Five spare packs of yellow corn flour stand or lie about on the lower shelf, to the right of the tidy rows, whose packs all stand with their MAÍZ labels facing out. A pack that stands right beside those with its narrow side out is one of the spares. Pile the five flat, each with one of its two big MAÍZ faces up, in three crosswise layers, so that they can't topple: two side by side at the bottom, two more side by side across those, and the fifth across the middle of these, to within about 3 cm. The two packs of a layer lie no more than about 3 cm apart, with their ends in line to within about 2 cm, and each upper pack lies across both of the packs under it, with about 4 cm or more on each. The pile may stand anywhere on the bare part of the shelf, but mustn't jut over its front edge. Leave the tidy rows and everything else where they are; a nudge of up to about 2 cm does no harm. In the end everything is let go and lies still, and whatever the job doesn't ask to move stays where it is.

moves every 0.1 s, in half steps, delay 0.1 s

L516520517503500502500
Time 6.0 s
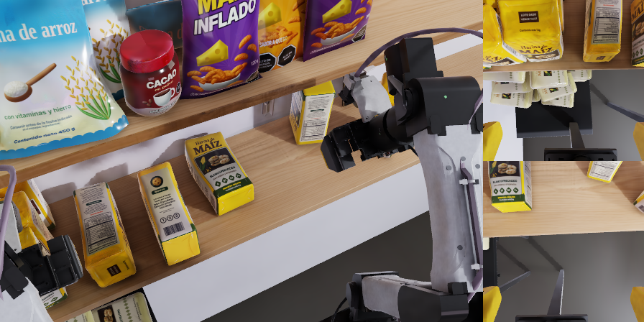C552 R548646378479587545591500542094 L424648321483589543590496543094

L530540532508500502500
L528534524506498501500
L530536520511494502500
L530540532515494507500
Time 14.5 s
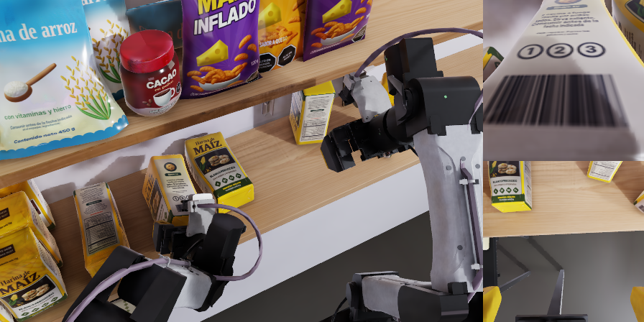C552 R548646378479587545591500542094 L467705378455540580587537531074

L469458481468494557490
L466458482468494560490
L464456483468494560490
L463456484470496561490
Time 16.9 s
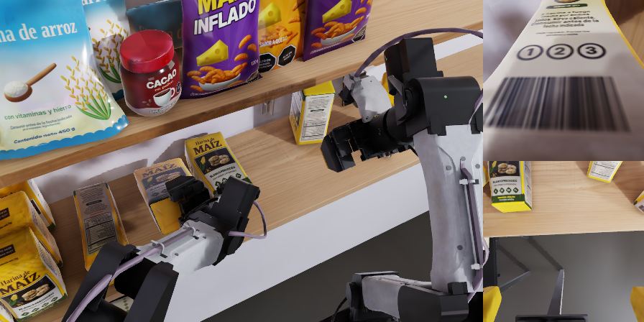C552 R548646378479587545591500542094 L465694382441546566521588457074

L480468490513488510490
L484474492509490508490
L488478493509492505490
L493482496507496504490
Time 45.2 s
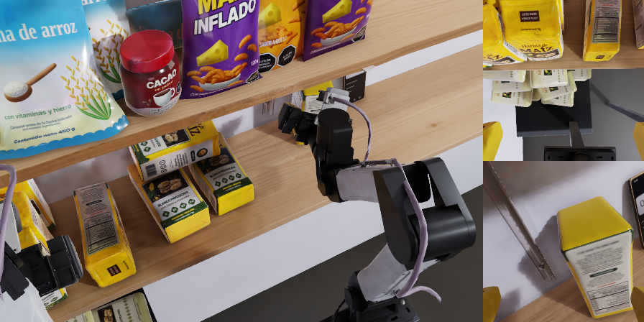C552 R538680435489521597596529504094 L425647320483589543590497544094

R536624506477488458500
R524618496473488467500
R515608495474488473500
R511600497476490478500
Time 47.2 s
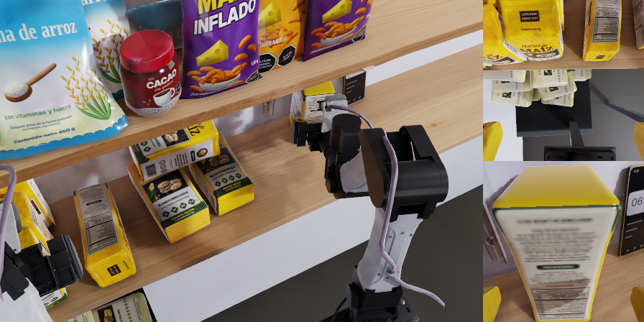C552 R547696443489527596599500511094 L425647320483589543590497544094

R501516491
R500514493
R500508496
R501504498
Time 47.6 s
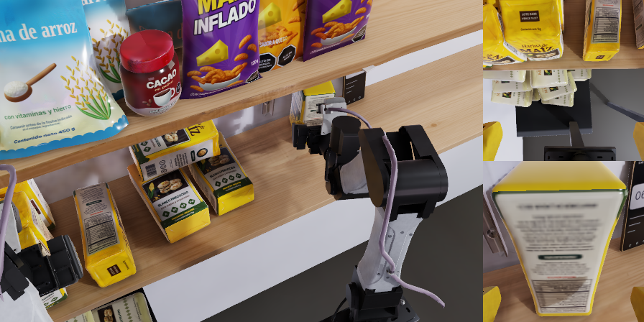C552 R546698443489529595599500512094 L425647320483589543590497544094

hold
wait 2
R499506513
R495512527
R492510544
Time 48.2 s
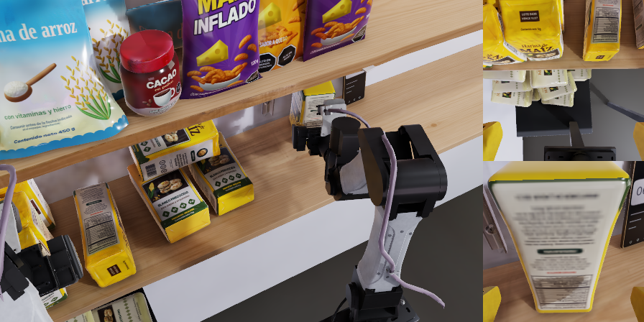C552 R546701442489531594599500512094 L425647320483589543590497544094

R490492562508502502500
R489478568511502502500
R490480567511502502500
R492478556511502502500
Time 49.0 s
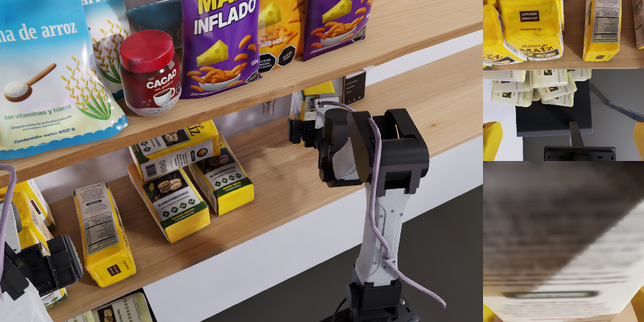C552 R545706454489532594599500512094 L425647320483589543590497544094

R496476519508502502460
R499476518506502501460
R499476518506502501460
R499476518506502501460
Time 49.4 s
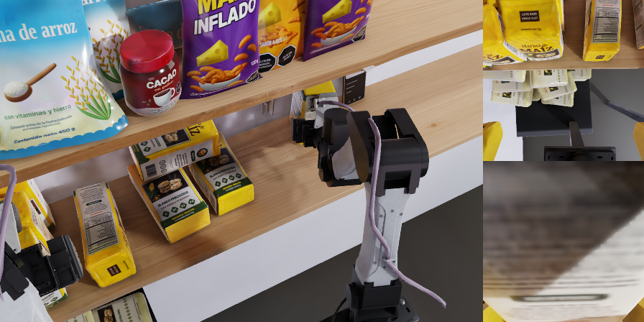C552 R545706454488532594599500513073 L425647320483589543590497544094

R500478516508502502460
R502478513506504501460
R501462510506502501490
R501442510507502500490
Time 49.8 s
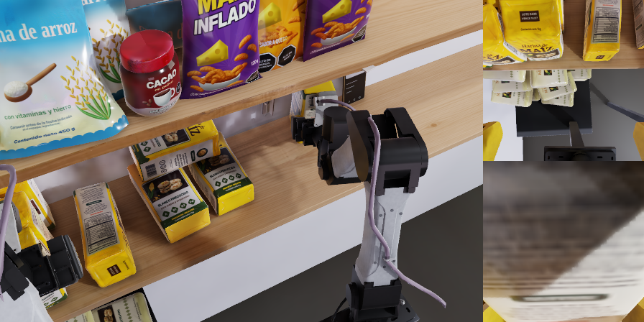C552 R545706455488533594599500513072 L425647320483589543590497544094

R501416505509502501490
R501392503511502502490
R502396501513502501490
R500402507520502502490
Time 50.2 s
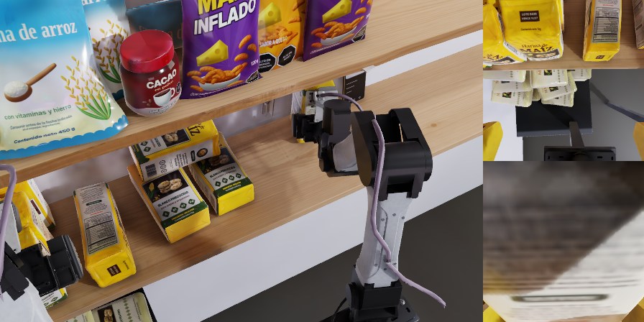C552 R545704455489539591599500512072 L425647320483589543590497544094

R498404511524500503490
R497404512524500503490
R497404512526500504490
R497404512526500504490
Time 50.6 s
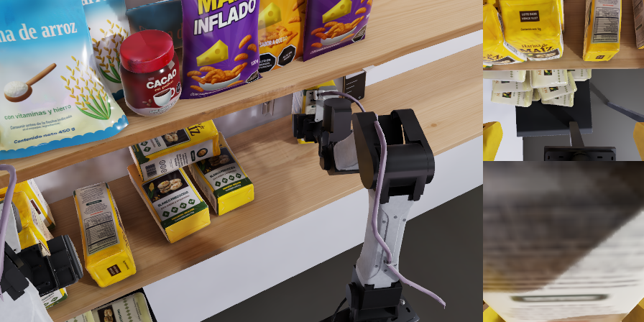C552 R545704454489541591599500512072 L425647320483589543590497544094

R497408512524500503490
R497410512524500503490
R497416512524500503490
R495428511521498504490
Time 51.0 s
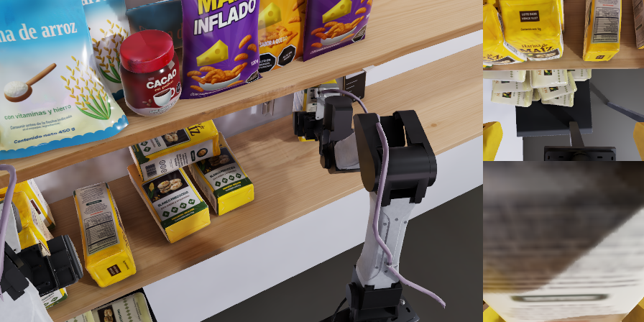C552 R545701454490538592599500511072 L425647320483589543590497544094

R495452509514498504490
R496478507506498501490
R495498504
R496504502
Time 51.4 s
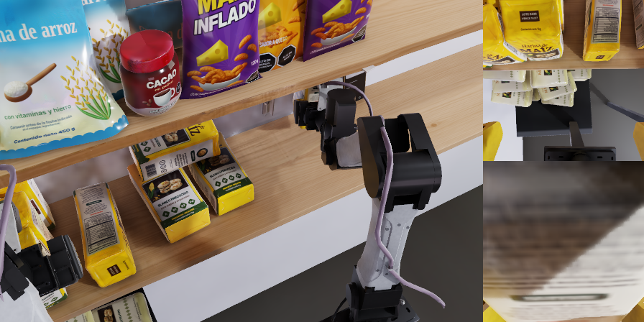C552 R545693456490531595599500511072 L425647320483589543590497544094

R496504502
R490490478501498491490
R482476452502496480490
R483476450502496480490
R478478433505494473490
R478496421500494465490
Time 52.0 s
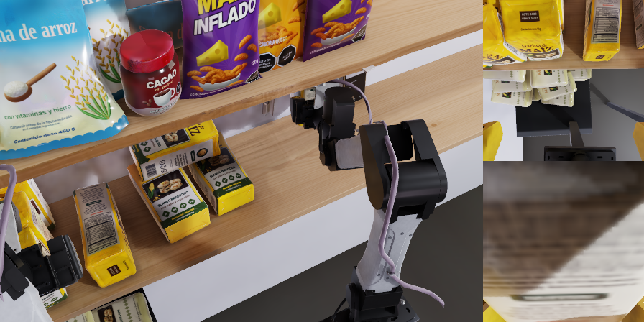C552 R542685452488526596599495513072 L425647320483589543590497544094

R483520417495496462490
R478524417494496456490
R475522417493496454490
R483524427494498456490
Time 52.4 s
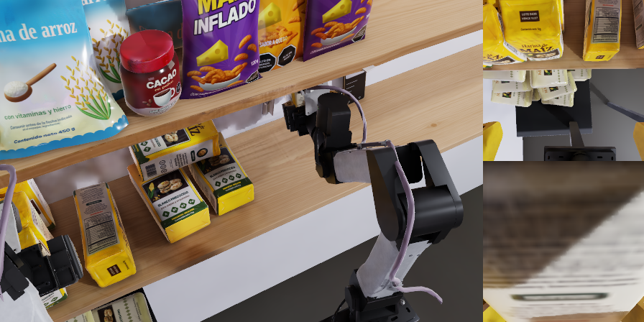C552 R536680442487524596596479518072 L425647320483589543590497544094

R480520429496496456490
R478520428497496451490
R486530435494500456490
R480532436495498455490
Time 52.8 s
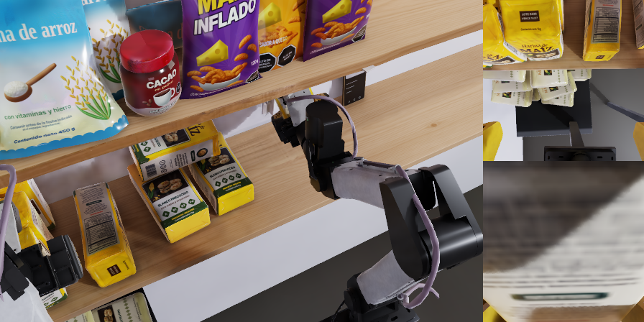C552 R529675432485523596589461523072 L425647320483589543590497544094

R477534434494498452490
R488540446492502455490
R481538446493500454490
R478536444493500449490
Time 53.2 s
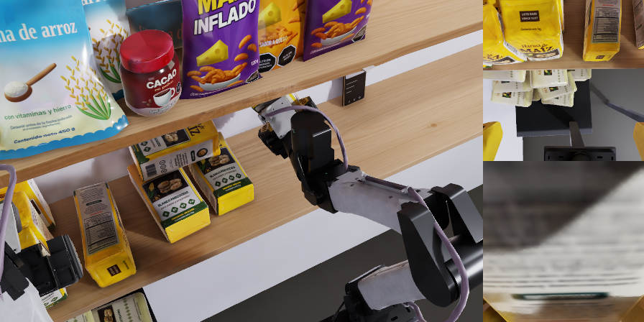C552 R521671423483523596579446527072 L425647320483589543590497544094

R489540456494502456490
R480532455497500454490
R477528453498500450490
R487530464496504456490
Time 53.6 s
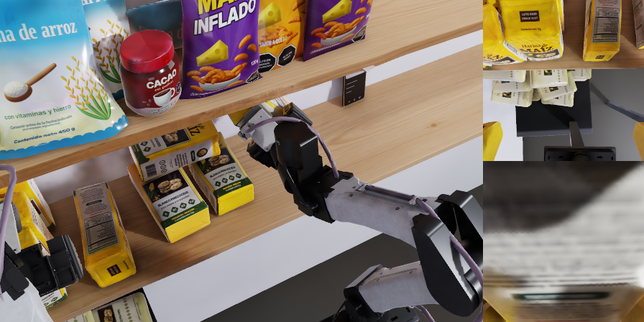C552 R514671415481525595566432532072 L425647320483589543590497544094

R479522466499502455490
R471510466503502453490
R483506478503506460490
R472502476504502458490
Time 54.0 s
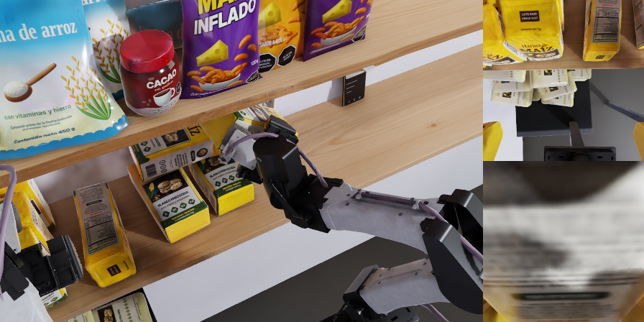C552 R506673407479529593548420536072 L425647320483589543590497544094

R466502475505504454490
R479512485502506459490
R468522483502504454490
R463530480503504445490
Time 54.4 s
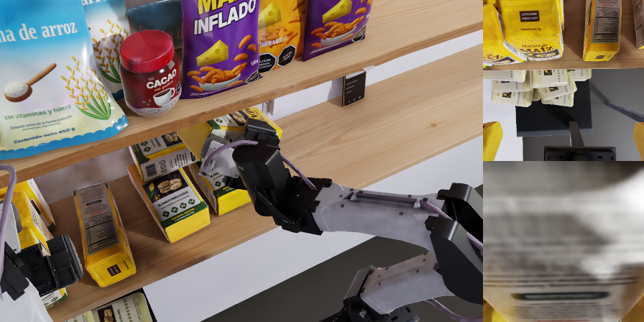C552 R498669401476529593534413536072 L425647320483589543590497544094

R449538472505502438490
R441538466506498436490
R470534484505504449490
R478538489506508452490
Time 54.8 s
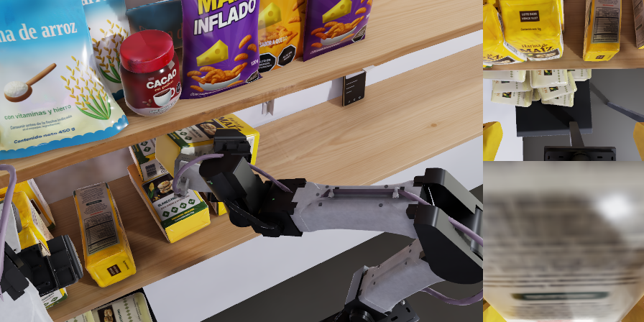C552 R487670394473533590511408537072 L425647320483589543590497544094

R485540493508512451490
R482542491510512452490
R490552494509510459490
R504558500509514466490
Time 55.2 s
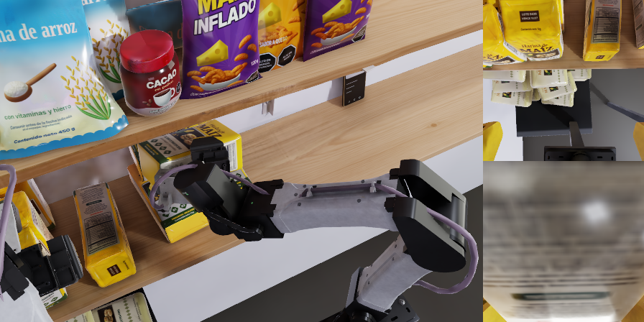C552 R479673391473536589495407536072 L425647320483589543590497544094

R518558509510518468490
R524554510510518471490
R527554509509518473490
R528556508508518472490
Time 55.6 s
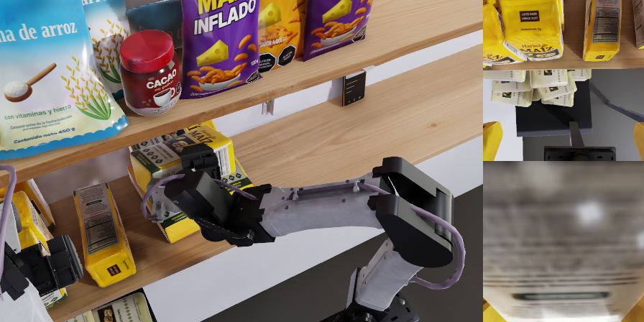C552 R476675390473536589491407535072 L425647320483589543590497544094

R532566505507518469490
R530570504505518468490
R532568505507518469490
R535562505506518471490
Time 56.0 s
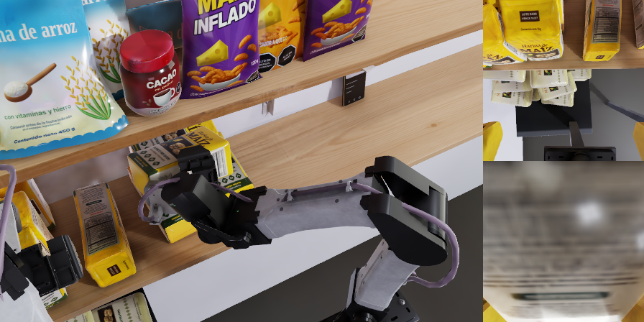C552 R475677390473536589490407534072 L425647320483589543590497544094

R538556507508518472490
R541554509508518472490
R541554509508518472490
R543556507507520469490
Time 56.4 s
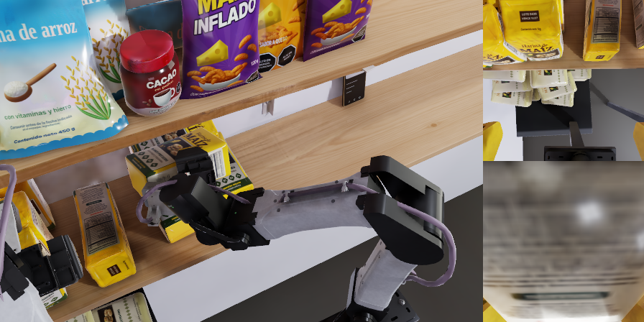C552 R474677390472535589491406534072 L425647320483589543590497544094

R545558506505520468490
R543552507505518473490
R536534506506514483490
R526512507506512490490
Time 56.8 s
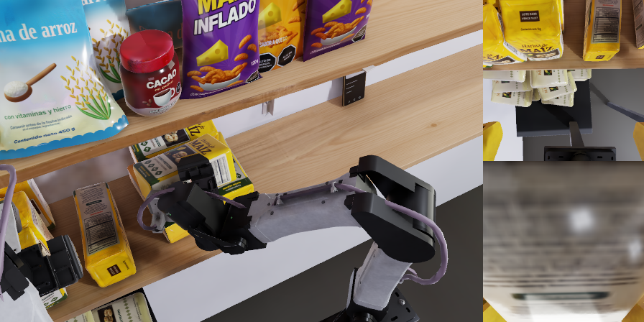C552 R477684390479538590482408534072 L425647320483589543590497544094

R519494507508510495490
R513490506505508499490
R508492502504506500490
R503496502
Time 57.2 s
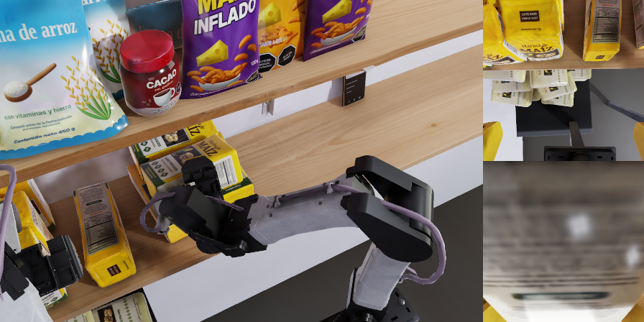C552 R479685390483536592481407533072 L425647320483589543590497544094

hold
hold
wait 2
R500516500500500500490
R503532502500502500490
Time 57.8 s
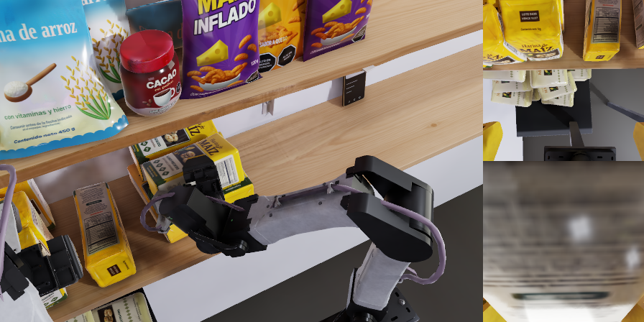C552 R480684391484535592481407532072 L425647320483589543590497544094

R503546511
R503556518498504492490
R502552515498502492490
R505542510497502493490
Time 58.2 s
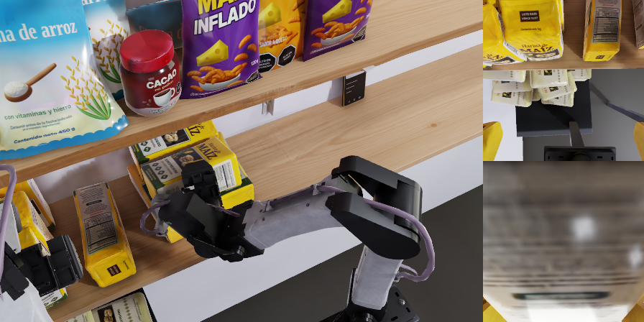C552 R478689391484534593483407531072 L425647320483589543590497544094

R511526509499502495523
R511520509498502496523
R511520509497500493518
R509532505493496489500
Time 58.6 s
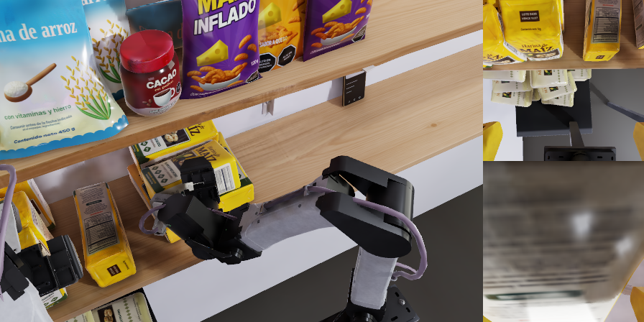C552 R478689392486531594486405529094 L425647320483589543590497544094

R509532505493496489500
R508534502491494488500
R505536508478494482500
R503538511467494478500
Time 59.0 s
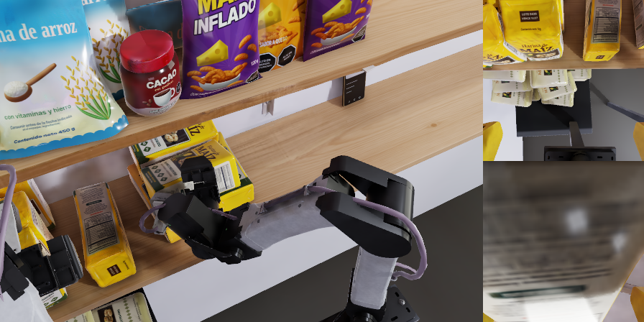C552 R479690392487532594484406530094 L425647320483589543590497544094

R490524513462496486500
R482508515463500496500
R489508495474500501500
R497514475484500507500
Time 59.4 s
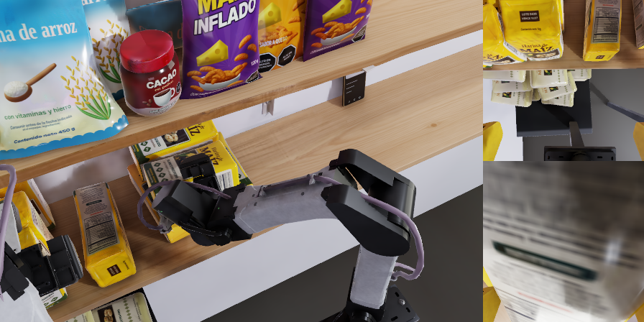C552 R480692393492549587472415545094 L425647320483589543590497544094

R504518458490498505500
R511514448492498505500
R516510442492498505500
R519514437493496503500
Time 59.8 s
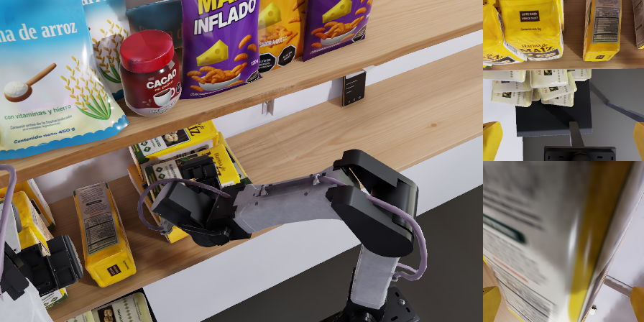C552 R482691390493551586474416548094 L425647320483589543590497544094

R511522455487482506500
R504520474482468510500
R496512488478454513500
R492516490475444506500
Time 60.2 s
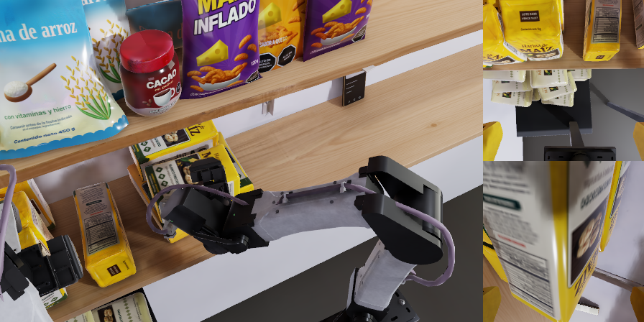C552 R484687387484548586483412545094 L425647320483589543590497544094

R479534499477450495500
R466548505479458488500
R457556514481466486500
R453556520482472487500
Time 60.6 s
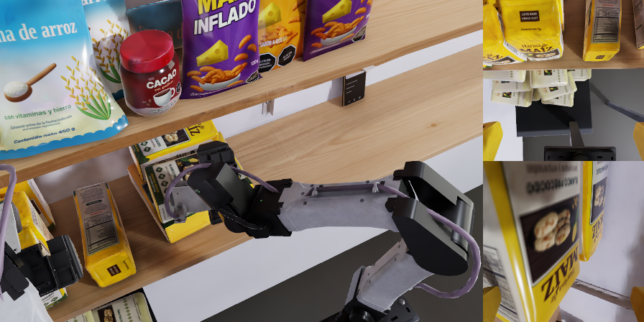C552 R484683392470549582483413546094 L425647320483589543590497544094

R450544521485476491500
R452534522487480494500
R458530507486480496500
R463528496487482499500
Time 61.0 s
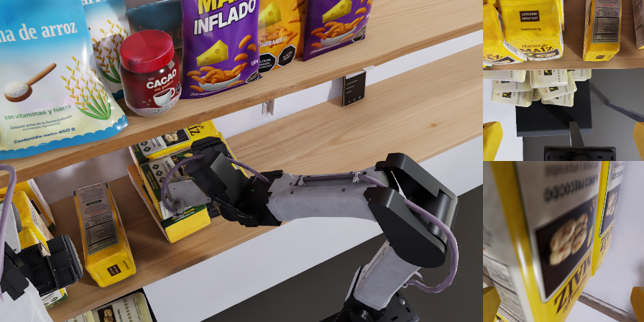C552 R481686398470552580477415547094 L425647320483589543590497544094

R480516467488484500500
R494506440488484500500
R497506440488486500500
R515494437486494508500
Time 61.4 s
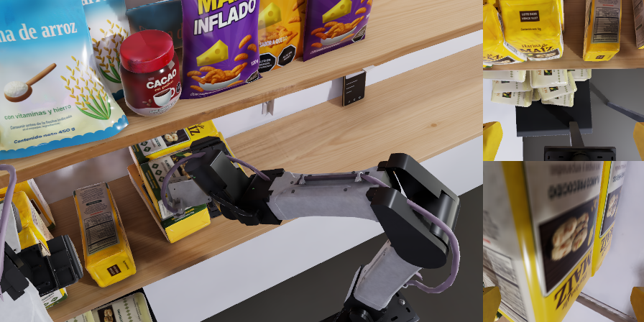C552 R482685396468553579476415547094 L425647320483589543590497544094

R537502436478504510500
R542504439477508512500
R544496447474514519500
R550498453472520523500
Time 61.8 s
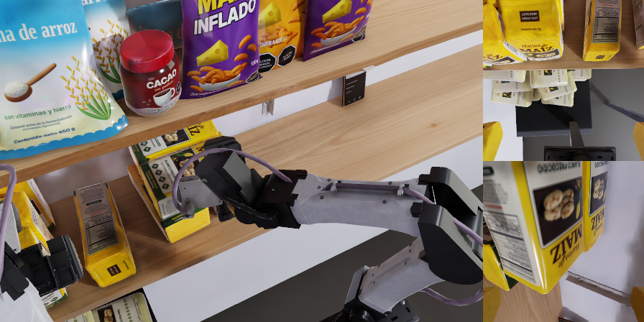C552 R489678390470554579483416552094 L425647320483589543590497544094

R530504462476514520500
R527492467476516525500
R536488468471520525500
R544476470470524531500
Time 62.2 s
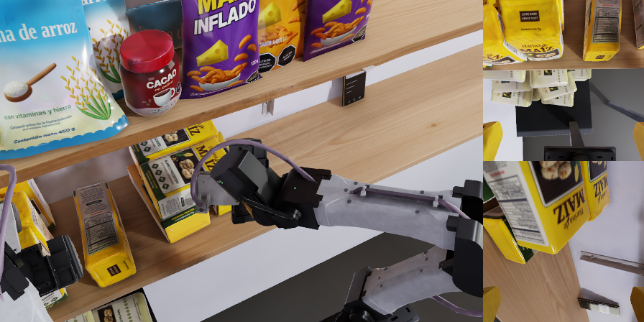C552 R499676386477559577496420560094 L425647320483589543590497544094

R542464477471528541500
R543468479469530540500 L509522520504502500500
R539478479467526536500 L516544540510504503500
R518492478471516529500 L519548535507504500500
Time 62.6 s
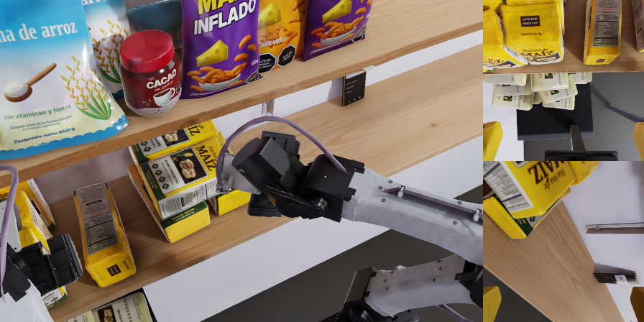C552 R511668384483562576519426565094 L424648322481587546591497542094

R511496478472512527500 L521554534505500499500
R512498477471512525500 L518558544508500502500
R515496479470514526500 L522568548508500502500
R502500480477506523500 L516552528
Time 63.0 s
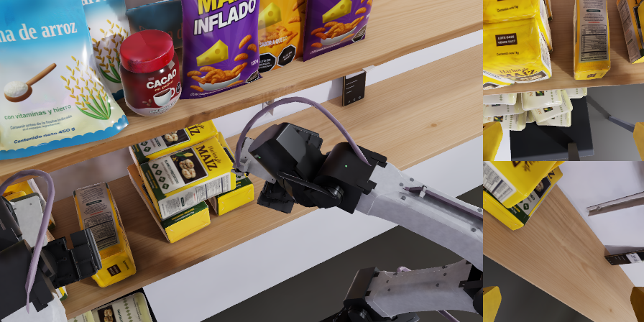C552 R518664383486566574536434566094 L427656331482583553593497537094

R502500480475506522500 L513552529503494499500
R509502477471506520500 L512554542507494504500
R513496478471510525500 L517566550507496504500
R502500478475504522500 L510554530501494503500
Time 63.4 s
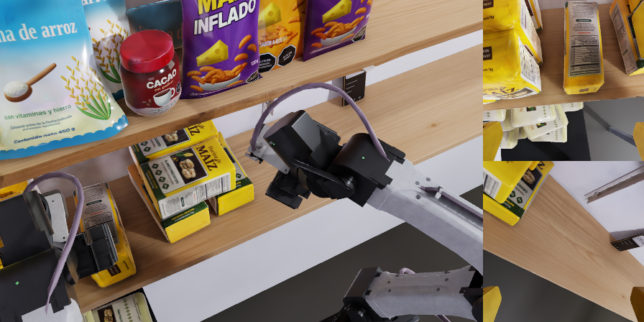C552 R524660383488569572548441565094 L430664339481579558593497535094

R499500478475504522500 L508554529501492503500
R505502477470506522500 L507556542504494505500
R511498478469508524500 L509570550502496504500
R498500480475502522500 L507560530496494502500
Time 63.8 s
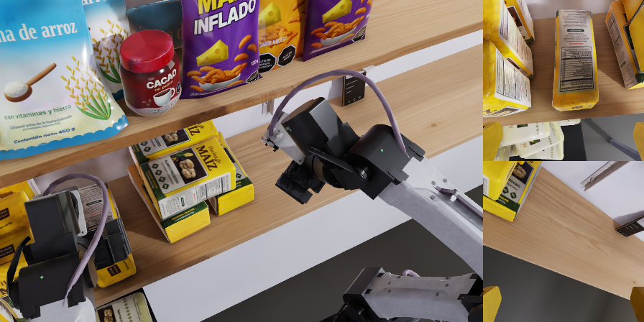C552 R529657382490572569559449562094 L432671347478575562593498535094

R496500479474502524500 L503562530496494502500
R503500476471504525500 L501562540502496504500
R509494477470508526500 L502574548501496503500
R512490479467510531500 L497584543497498501500
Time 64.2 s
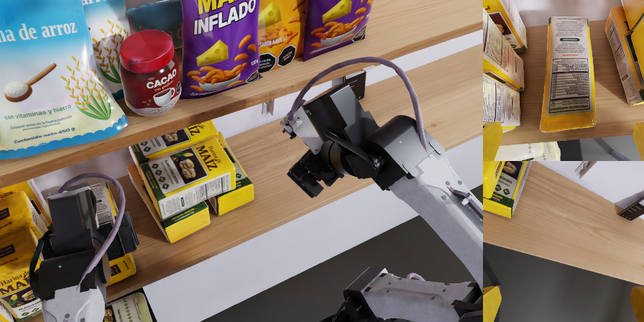C552 R535654382491575565570458558094 L432679356476572565593498536094

R512488479468512534500 L491578539497498501500
R498494480471504532500 L492562525497500501500
R491496480471502532500 L496542507
R491500480470500531500 L501524498
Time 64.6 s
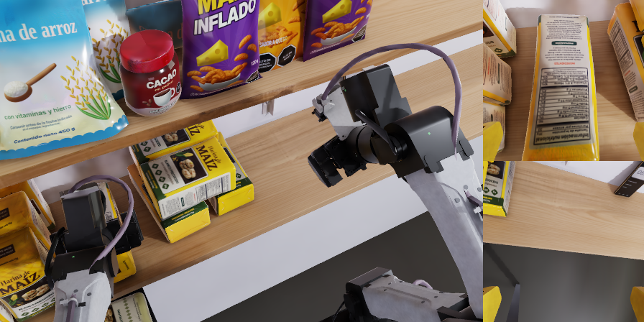C552 R544649380492578562582470549094 L431689363476571566593498536094

R490498485471500529500 L502516497
R479500488476494528500 L502516497
R474502489480492525500 L502516497
R474504489478490524500 L503516495
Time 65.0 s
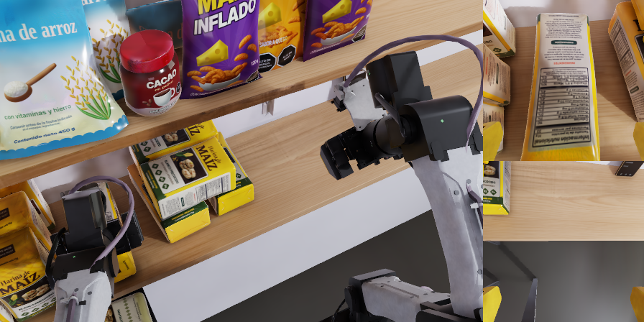C552 R549646379491582556589481542094 L431690363476571566593498536094

R476502490479492523500 L503514495
R476502493481492524500 L501508498
R476502493483492525500
R477502491484492523500
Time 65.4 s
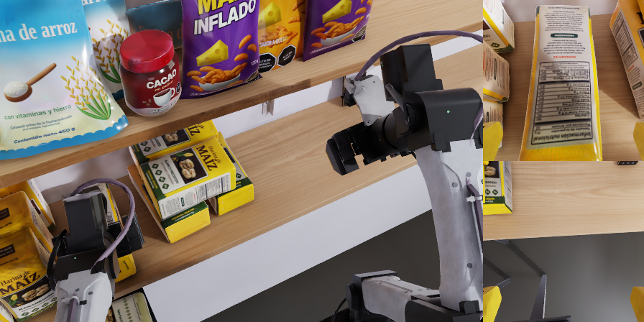C552 R551645378490584553592487538094 L431692362476572565593498536094

R474502493484490523500
R470504496486486519500
R466506498489484519500
R464508497490484517500
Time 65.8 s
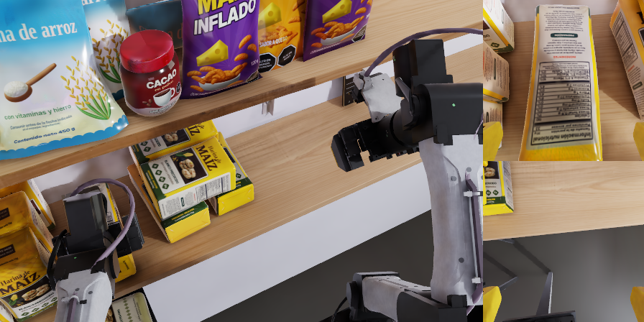C552 R553644378489585551593491535094 L431692362476572565593498536094

R465508495490484517500
R465508495491486515500
R465508495491486515500
R469506497492488514500
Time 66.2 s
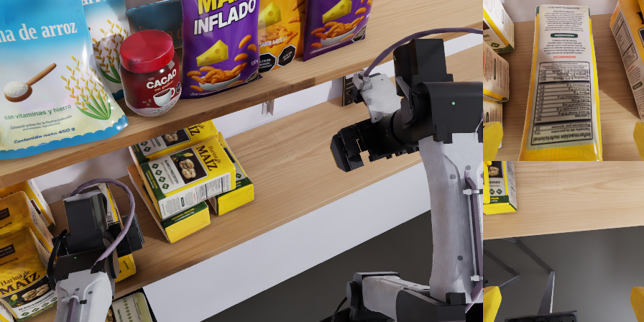C552 R552644377487586549593493537094 L431692362476572565593498536094

R474504496494490513500
R480500498497492510500
R488500497499494506500
R494500499
